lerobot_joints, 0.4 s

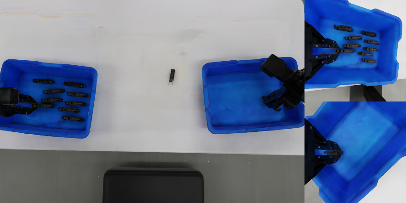R joints -88 -56 114 -85 -56 54 29, 432 -403 17, -1 0 -100, 75 -66 -1, 13. L joints 156 115 144 -74 -1 -7 -72, 398 428 22, 1 -33 -94, -100 -2 0, 14. Camera 300 8 851, 14 0 -99, 2 -100 0
{"right_j1.pos": -87.9, "right_j2.pos": -56.3, "right_j3.pos": 114.4, "right_j4.pos": -85.2, "right_j5.pos": -55.6, "right_j6.pos": 54.4, "right_j7.pos": 29.1, "right_grip.pos": 13, "left_j1.pos": 155.6, "left_j2.pos": 114.9, "left_j3.pos": 144.4, "left_j4.pos": -73.8, "left_j5.pos": -1.2, "left_j6.pos": -6.7, "left_j7.pos": -71.8, "left_grip.pos": 14}

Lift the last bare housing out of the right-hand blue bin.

{"right_j1.pos": -87.9, "right_j2.pos": -56.3, "right_j3.pos": 114.4, "right_j4.pos": -85.2, "right_j5.pos": -55.6, "right_j6.pos": 54.4, "right_j7.pos": 29.1, "right_grip.pos": 0, "left_j1.pos": 156.4, "left_j2.pos": 112.9, "left_j3.pos": 141.7, "left_j4.pos": -89.1, "left_j5.pos": -10.6, "left_j6.pos": 10.8, "left_j7.pos": -70.9, "left_grip.pos": 11}
